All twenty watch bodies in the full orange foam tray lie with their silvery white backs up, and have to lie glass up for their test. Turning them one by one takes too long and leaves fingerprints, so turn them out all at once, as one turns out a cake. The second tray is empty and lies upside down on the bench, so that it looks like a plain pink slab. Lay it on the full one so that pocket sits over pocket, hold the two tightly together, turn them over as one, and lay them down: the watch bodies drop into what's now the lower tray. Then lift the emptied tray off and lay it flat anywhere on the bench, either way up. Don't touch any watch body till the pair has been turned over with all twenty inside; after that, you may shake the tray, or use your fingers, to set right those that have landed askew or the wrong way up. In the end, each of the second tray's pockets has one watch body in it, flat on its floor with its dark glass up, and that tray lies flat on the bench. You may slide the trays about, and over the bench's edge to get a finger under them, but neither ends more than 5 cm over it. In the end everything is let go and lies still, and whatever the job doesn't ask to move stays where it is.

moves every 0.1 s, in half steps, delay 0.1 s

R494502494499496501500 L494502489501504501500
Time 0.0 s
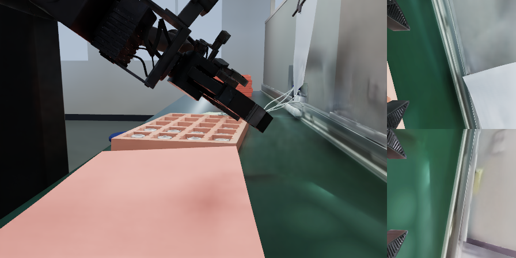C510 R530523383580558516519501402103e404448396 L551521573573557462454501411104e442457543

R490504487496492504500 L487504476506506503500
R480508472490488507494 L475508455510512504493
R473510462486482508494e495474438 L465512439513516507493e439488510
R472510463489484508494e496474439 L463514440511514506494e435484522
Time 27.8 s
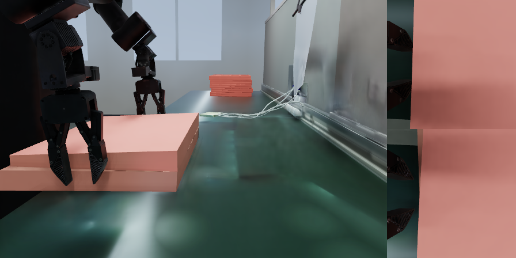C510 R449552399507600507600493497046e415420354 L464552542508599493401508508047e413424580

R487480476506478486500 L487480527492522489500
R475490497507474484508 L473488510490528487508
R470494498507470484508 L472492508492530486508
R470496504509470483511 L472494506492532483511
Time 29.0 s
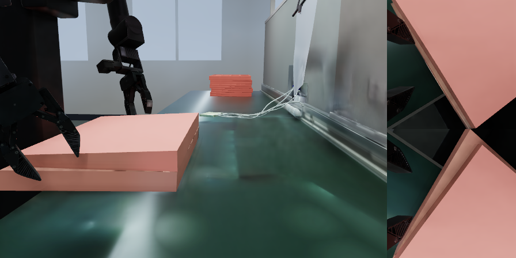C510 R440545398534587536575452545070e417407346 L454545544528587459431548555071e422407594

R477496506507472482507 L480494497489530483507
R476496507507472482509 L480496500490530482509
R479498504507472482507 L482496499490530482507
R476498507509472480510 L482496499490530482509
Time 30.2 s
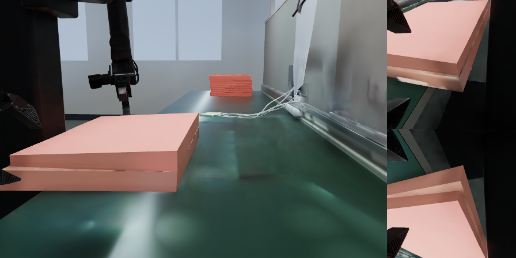C510 R426541403532561572512422561099e414416351 L440541541518561423499578562100e425416591

R483522528511494494500 L483520474489504497500
R486524528510498499500 L489522474490500499500
R490520521507498499500 L490518479492502497500
R491514520 L493514484494502497500
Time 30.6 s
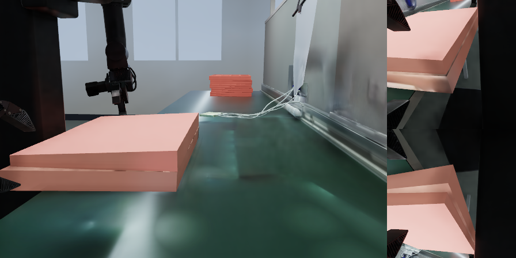C510 R423544408531555578506417556102e412423356 L435544537516555418504583556103e423423587

R494510511 L499508490
R496508510503500500500e490514516 L499506490497500500500
R496508510504500499500e490516518 L496506490
R494510511 L494508489494500500500
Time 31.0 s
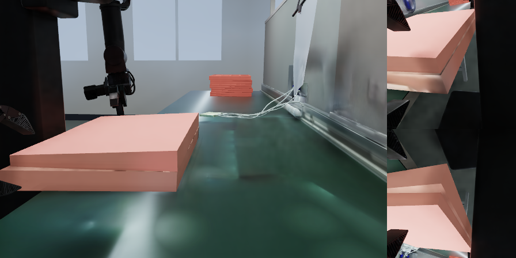C510 R422546410531553579505416554102e411426359 L434546535516553416505584554103e422426584

R491510511503500500500 L494508489
R496508513504500499500 L496510490
R499508510 L499506493
R497504506 L500502497
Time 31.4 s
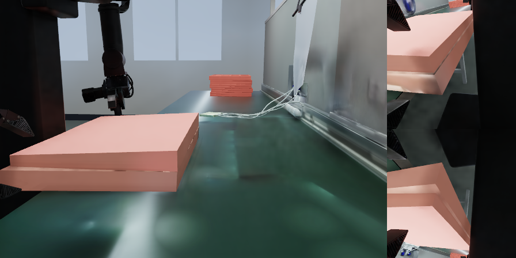C510 R421548412532551580505415552102e410429362 L433547533515551415504585552103e422429581

hold
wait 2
R499510510503498500500 L500510492494500500500
R500520517506498500500 L499518484492500500500
R504528530508500500500 L500528472493500501500
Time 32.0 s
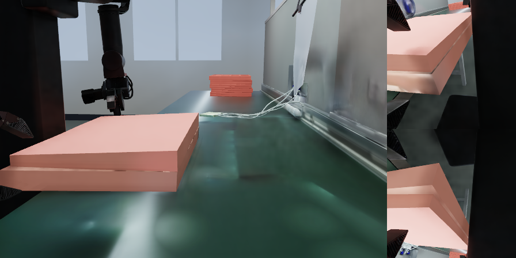C510 R420549413532549581505414551102e410431364 L432548532515549414505587550103e422431579

R506530534507500499500 L502530465494500500500
R504520524 L503520472
R506508523 L502508473
R504502524 L500502475
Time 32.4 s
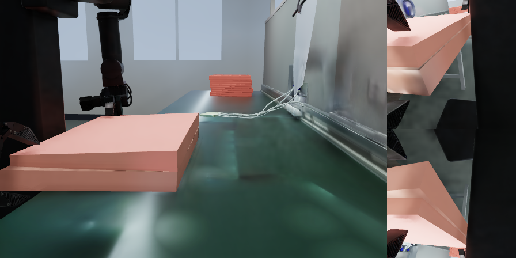C510 R421553418532546583504412548102e410438371 L432553527515546413504588547103e423438573

R503500528 L496498473
R497500517 L496498482
R499498516 L496498484
R500498517 L496500484
